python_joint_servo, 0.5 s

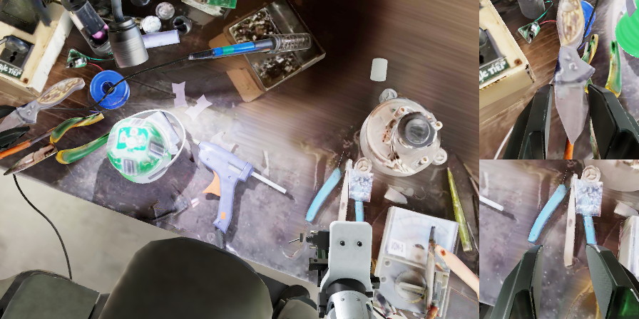R joints -24 -67 61 -40 70 13 -46, 198 -117 72, 63 22 -74, 33 -94 1, 32. L joints 20 61 19 26 -37 -8 -63, 174 351 80, 62 -43 -66, -55 -83 3, 28. Camera 111 -7 1017, 14 6 -99, 39 -92 0
right.servo_j([-0.422, -1.162, 1.070, -0.693, 1.217, 0.233, -0.796])
right.gripper.move(0.032)
left.servo_j([0.342, 1.069, 0.337, 0.457, -0.644, -0.144, -1.094])
left.gripper.move(0.028)

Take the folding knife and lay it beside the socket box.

right.servo_j([-0.378, -1.100, 1.096, -0.607, 1.170, 0.189, -0.790])
right.gripper.move(0.031)
left.servo_j([0.254, 1.019, 0.277, 0.587, -0.585, -0.189, -1.069])
left.gripper.move(0.000)
